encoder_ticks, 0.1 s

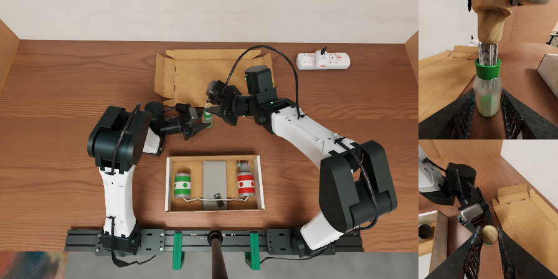R joints 21 107 67 -6 -43 -40, 393 22 148, 24 81 -53, 97 -24 8, 26. L joints -11 135 49 70 63 15, 396 31 42, 27 -95 -15, -96 -28 0, 41. Camera 65 30 790, 32 -1 -95, 0 -100 1
2290,3264,2813,1981,1562,1598,26,1927,3584,2604,2840,2768,2218,41

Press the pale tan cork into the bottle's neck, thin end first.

2292,3279,2821,1980,1564,1601,15,1927,3584,2604,2840,2768,2218,28
